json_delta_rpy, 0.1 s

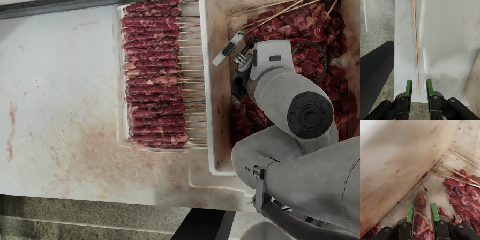R 537 66 74, 31 34 -89, 74 -67 1, 30. L 192 -105 62, 0 0 -100, 99 15 0, 28. Camera 462 9 859, -7 28 -96, -3 -96 -28

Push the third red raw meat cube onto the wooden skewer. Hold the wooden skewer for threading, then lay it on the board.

{"right": {"position": {"x": 0.9, "y": 1.4, "z": -1.0}}, "left": {"position": {"x": -0.6, "y": -0.7, "z": -0.9}, "rotation": {"roll": 0.1, "pitch": 0.2, "yaw": 0.0}, "grip": 0.30}}
